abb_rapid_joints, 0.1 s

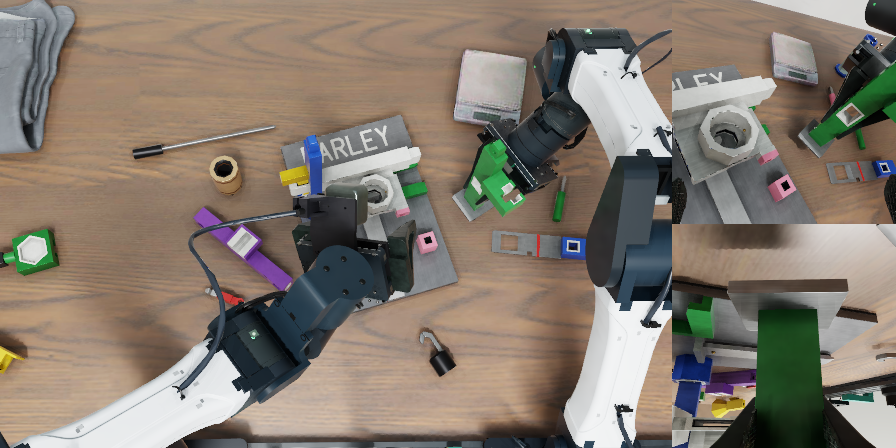R joints 1 131 105 -87 -34 50, 355 -157 96, -33 55 -77, -85 -53 -2, 26. L joints -53 70 36 4 -19 -38, 272 -8 194, 76 -45 -46, -26 -87 42, 90. Camera 22 38 925, 33 0 -95, 0 -100 0
T_ROB_R: MoveAbsJ [0.6,131.1,105.2,-87.4,-33.7,50.4], vmax, fine, tool0;
T_ROB_R: g_MoveTo 25.9;
T_ROB_L: MoveAbsJ [-53.1,69.9,36.5,4.5,-19.0,-38.4], vmax, fine, tool0;
T_ROB_L: g_MoveTo 89.9;

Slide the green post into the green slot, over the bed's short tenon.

T_ROB_R: MoveAbsJ [-0.2,137.9,113.8,-85.5,-39.2,59.3], vmax, fine, tool0;
T_ROB_R: g_MoveTo 0.3;
T_ROB_L: MoveAbsJ [-53.1,69.9,36.5,4.5,-19.2,-38.4], vmax, fine, tool0;
T_ROB_L: g_MoveTo 91.0;
